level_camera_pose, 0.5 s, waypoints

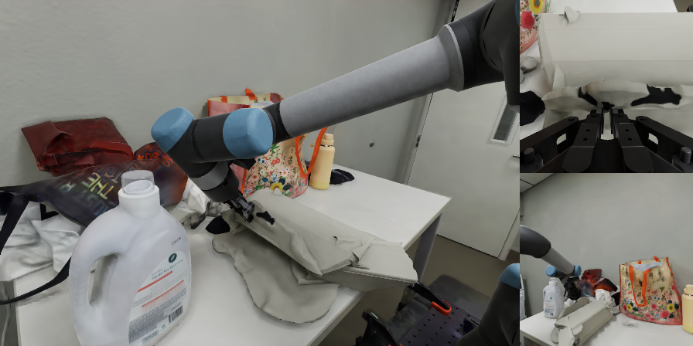R -10 300 563, 46 77 44, 68 1 -73, 7. Camera 446, 3 32 95, 100 -8 0
R498575391546577544568501427007

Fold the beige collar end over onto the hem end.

R496576389547576545569501427000
